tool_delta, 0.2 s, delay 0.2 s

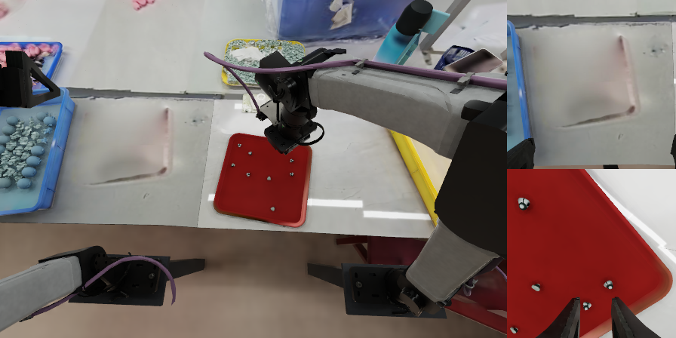R 73 502 255, -3 100 3, 81 0 59, 21. L -358 262 232, -1 88 47, 100 2 -3, 90. Camera 577, -1 93 36, 100 1 0

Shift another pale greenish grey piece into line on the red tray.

R542457515500495490501 L500500500
